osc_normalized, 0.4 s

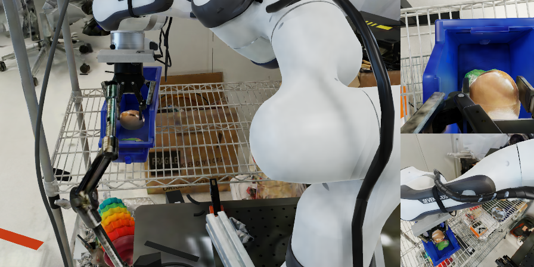R 601 357 104, -38 1 -93, 3 100 0, 54. Camera -456 200 713, 85 -3 -53, -3 -100 0

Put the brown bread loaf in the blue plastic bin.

[0.002, -0.001, -0.001, 0.000, 0.000, 0.000, -0.49]
